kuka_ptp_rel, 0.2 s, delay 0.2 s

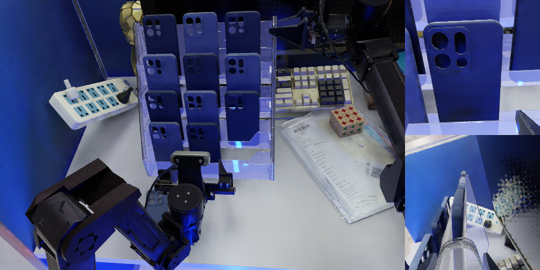R joints 10 167 179 3 -76 31, 578 -32 302, 6 100 5, 95 -5 -30, 41. L joints -37 108 27 72 -33 -4, 386 137 93, 99 -4 -15, -5 -100 -2, 87. Camera -121 2 766, 65 15 -74, 9 -99 -12

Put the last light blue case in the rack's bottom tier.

R: GRIP(25.6)
L: PTP_REL {A1 -1.13, A2 -11.31, A3 1.02, A4 -22.71, A5 0.21, A6 -7.12}
L: GRIP(87.5)
